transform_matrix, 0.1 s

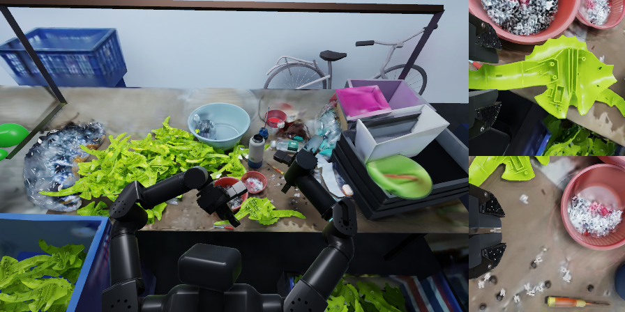R 573 -322 76, 11 16 -98, 82 -58 0, 7. L 396 -62 105, 17 -35 -92, -89 -46 2, 34. Camera -126 -47 1074, 68 -1 -74, 0 -100 1
right matrix: 0.567 0.816 0.109 0.573 0.801 -0.577 0.160 -0.322 0.194 -0.003 -0.981 0.076; gripper: 0.007
left matrix: 0.425 -0.890 0.166 0.396 -0.816 -0.456 -0.354 -0.062 0.391 0.015 -0.920 0.105; gripper: 0.034

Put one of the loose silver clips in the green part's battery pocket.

right matrix: 0.554 0.821 0.137 0.553 0.798 -0.571 0.196 -0.293 0.239 0.001 -0.971 0.129; gripper: 0.002
left matrix: 0.425 -0.889 0.167 0.396 -0.816 -0.457 -0.354 -0.061 0.391 0.014 -0.920 0.105; gripper: 0.018
